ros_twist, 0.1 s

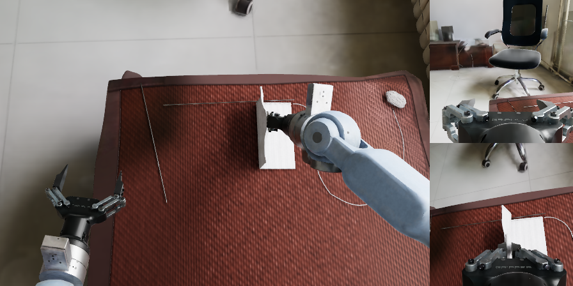R 677 -149 98, 53 25 -81, -1 -95 -30, 8. L 534 213 200, 95 -14 -28, -15 -99 -2, 103. Camera 109 -5 1267, 40 -1 -92, -4 -100 0

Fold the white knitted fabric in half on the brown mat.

right_twist: {linear: {x: -0.001, y: -0.044, z: -0.010}, angular: {x: 0.28, y: -0.05, z: 0.02}}
right_gripper: {position: 0.000}
left_twist: {linear: {x: 0.000, y: 0.000, z: 0.000}, angular: {x: 0.00, y: 0.00, z: 0.00}}
left_gripper: {position: 0.103}
